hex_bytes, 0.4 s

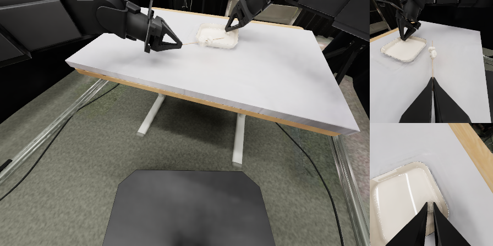R 172 203 548, -48 79 38, 63 1 77, 11. L -19 181 376, 88 45 15, 17 -1 -99, 1. Base. Camera 226, 1 86 51, 100 -1 0

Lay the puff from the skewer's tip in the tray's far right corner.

7FF8138027ED807818B35800800800800800800FFF800800800
